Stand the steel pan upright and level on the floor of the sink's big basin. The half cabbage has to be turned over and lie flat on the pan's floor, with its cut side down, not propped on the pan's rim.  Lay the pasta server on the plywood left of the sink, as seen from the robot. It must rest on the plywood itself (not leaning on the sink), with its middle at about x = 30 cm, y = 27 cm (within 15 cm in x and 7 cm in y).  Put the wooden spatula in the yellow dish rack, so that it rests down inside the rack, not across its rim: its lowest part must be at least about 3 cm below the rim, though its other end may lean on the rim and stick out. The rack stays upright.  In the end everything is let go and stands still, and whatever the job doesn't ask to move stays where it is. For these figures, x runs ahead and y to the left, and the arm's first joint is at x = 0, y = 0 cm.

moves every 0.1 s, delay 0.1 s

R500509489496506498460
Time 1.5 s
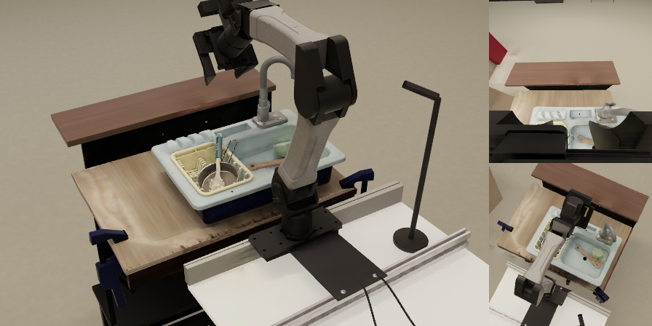C534 R487665578464569563587501548074

R499518478491512497460
R501526468487518495471
R506536461483523493493
R514543457479526492511
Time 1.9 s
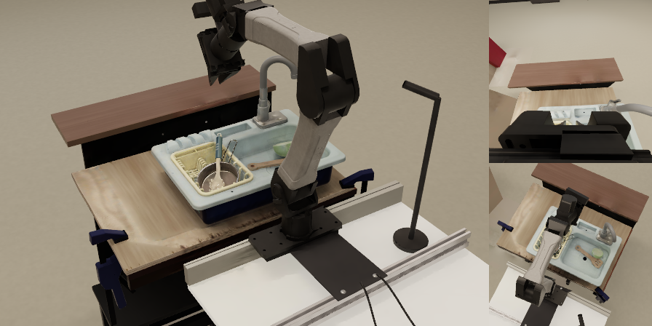C534 R483666574467570563590504543028

R518548455478528491500
R520550455477529490500
R519548457478527490500
R519542466481522490500
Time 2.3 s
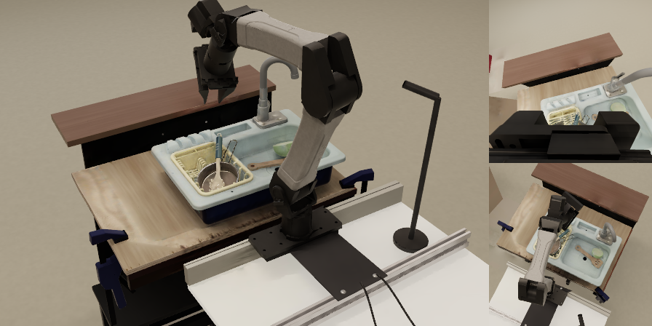C534 R482672563480579557597508523031

R519541472483519490500
R519539476485516490500
R517537478486514490500
R516533481488511490500
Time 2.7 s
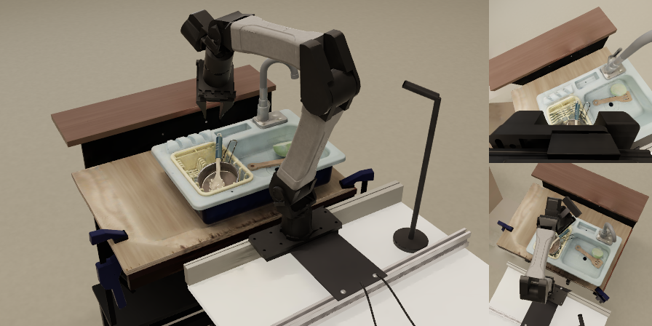C534 R483679558489586551599509506031

R515530486490508490500
R516529490492505490500
R516529492493503490500
R515529494494503491500
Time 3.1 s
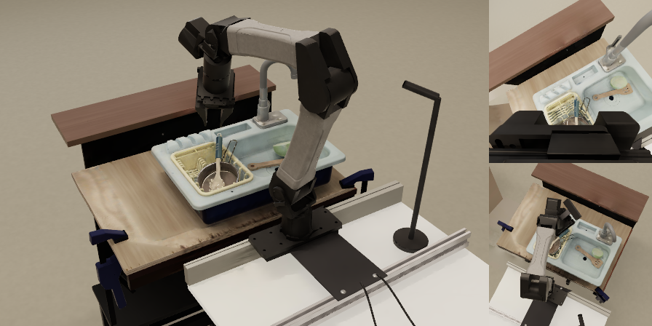C534 R484682556492588547600508501031

R513527497495502492500
R510524499496502493500
R508521500497502493500
R508518500497502494500
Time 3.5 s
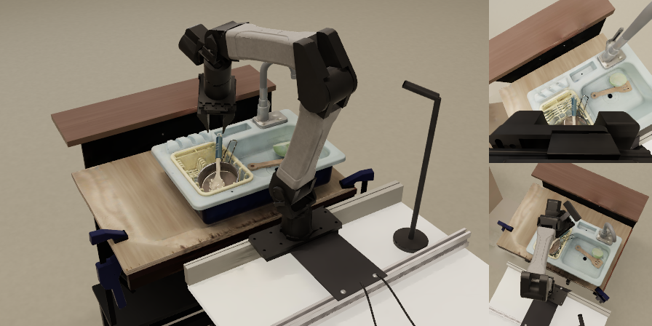C534 R485686555495589545600506500031

R509517499497502494500
R510517498497502494500
R510517498497502494500
R509514498497502494500
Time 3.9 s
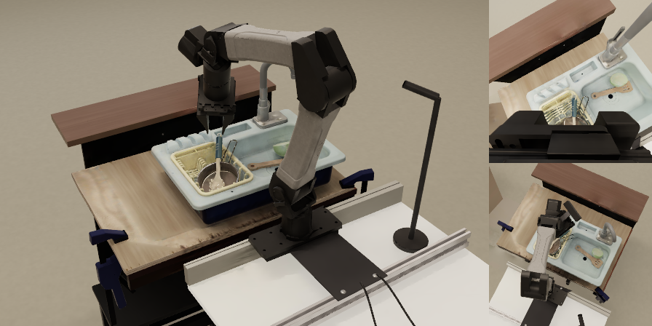C534 R485687555496590544600505500031

R506508500498502496500
R504503501
R503501500
hold
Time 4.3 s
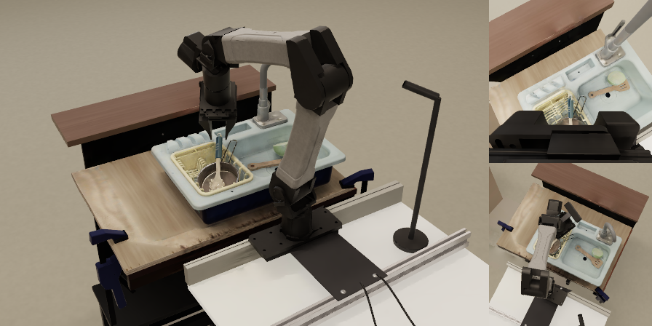C534 R486690555500590543600501499031

hold
hold
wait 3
R498508505500499500500
R497515510501498500500
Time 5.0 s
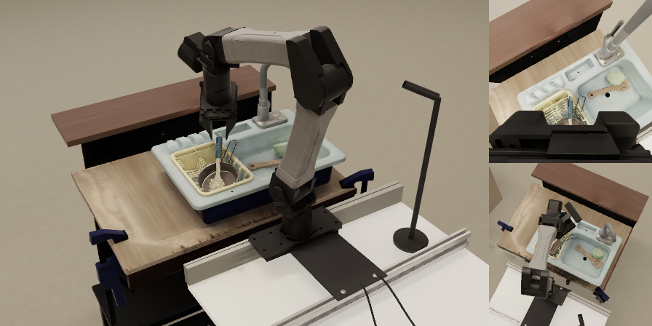C534 R487690555500590543600500498031

R495518514
R492514515502497502500
R490509515503496503500
R491507513503496503500
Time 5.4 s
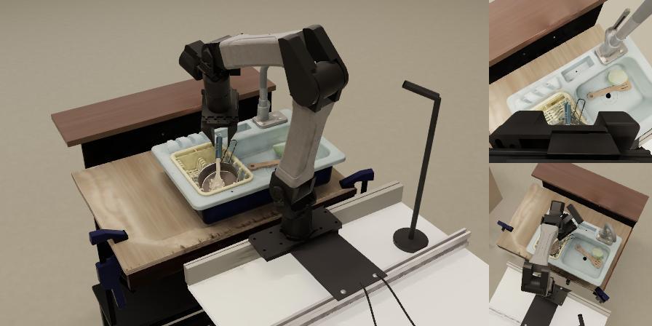C534 R488696557503591541600498496031

R492508511502496502500
R493508510501496501500
R493508509501496501500
R493506508501496502500
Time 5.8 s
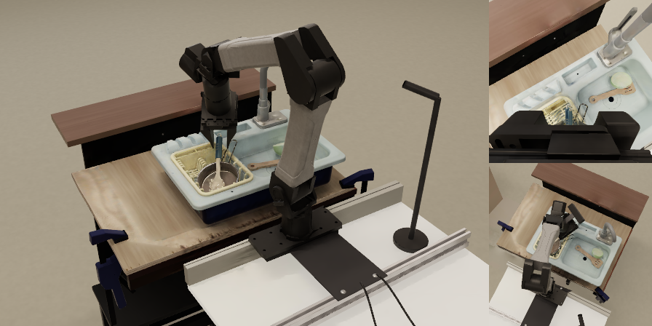C534 R487699559503591542600498497031

R495505505501496501500
R497504502500497501500
R497502502500497501500
R496501502500497501500
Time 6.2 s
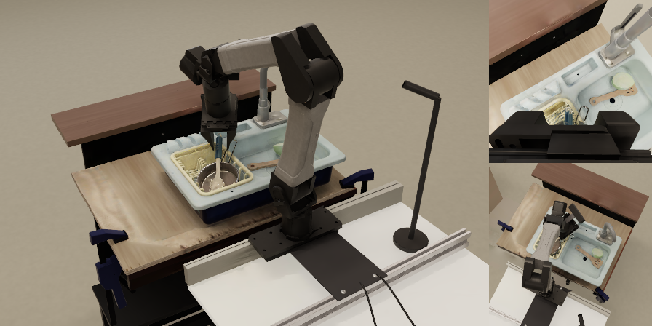C534 R487700559503591542600498497031

R495500503500496501500
R495500503500496501500
R495500503500496501500
R495499503500497501500
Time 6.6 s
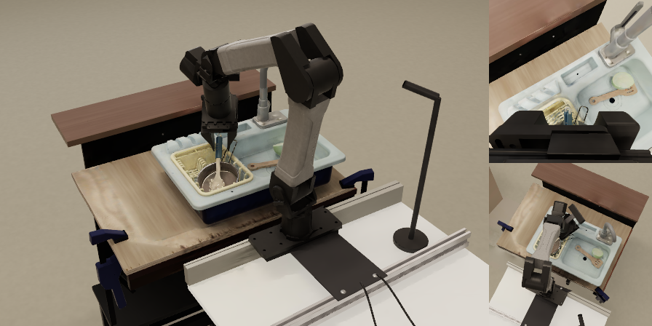C534 R487701559504591541600497497031

R495499503501497502500
R495498503501498502500
R495498502
R497498501
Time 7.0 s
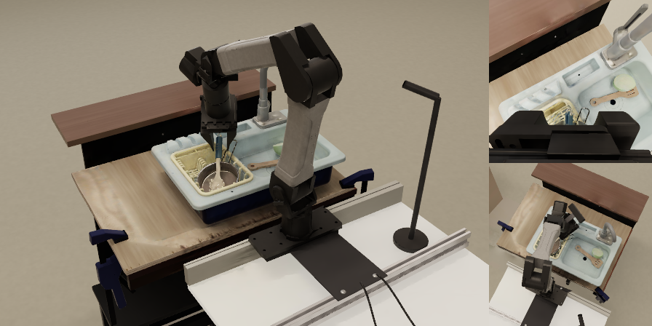C534 R487701560503591542600497499031

R498499500
hold
hold
hold
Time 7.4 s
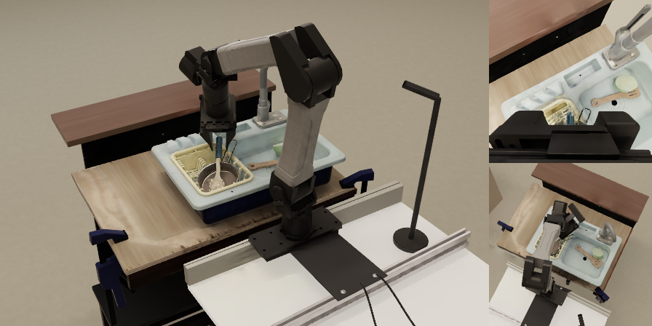C534 R486701560502591542600498500031

R500499500500500500469
R500499500500500500469
R500499500500500500481
R500499500500500500489
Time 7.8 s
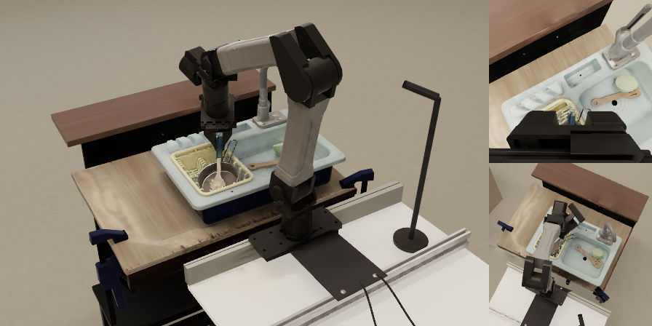C534 R486701560501591542600498500012

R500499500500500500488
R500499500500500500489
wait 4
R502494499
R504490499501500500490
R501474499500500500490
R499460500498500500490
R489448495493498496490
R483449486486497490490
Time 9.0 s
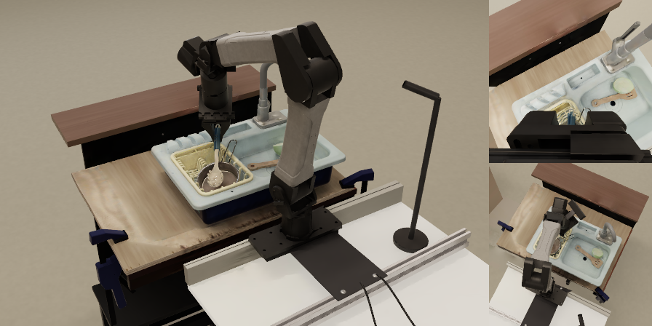C534 R484692562499590543600501500010

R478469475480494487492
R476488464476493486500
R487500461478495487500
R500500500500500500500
